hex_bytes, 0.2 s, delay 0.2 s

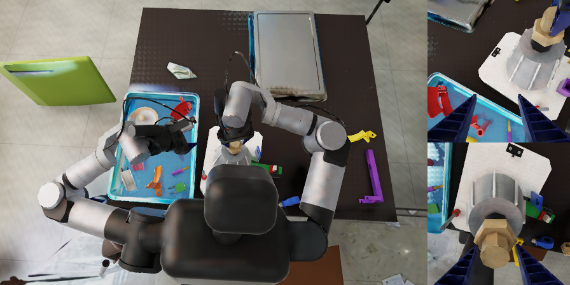R 72 1028 383, 0 100 0, 97 0 23, 51. L -86 1021 411, 62 70 36, 42 9 -90, 57. Camera 1341, -1 94 35, 100 1 0

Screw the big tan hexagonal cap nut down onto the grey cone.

7FA7FB8008037F32F87E9800800800800800800732
